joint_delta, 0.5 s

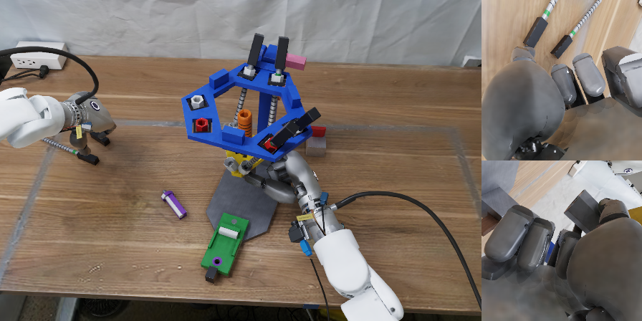R joints -64 -20 -22 -101 -9 12 -6, 527 22 168, 27 95 -16, -96 27 0, 31, tips -31 -146 235, -29 -189 237, -7 -141 131, 15 -145 126, 32 -144 124. L joints 6 63 60 -81 54 -22 -21, 636 379 78, 19 43 -88, 92 -39 0, 37, tips -51 137 238, -49 183 238, -18 134 146, 1 139 144, 16 150 121. Camera 2 10 853, 61 3 -79, 5 -100 1

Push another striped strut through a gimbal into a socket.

R500500500500500500500469t500500500i500501500r500500500l500500500 L505483512539520498531502t500500500i500500500
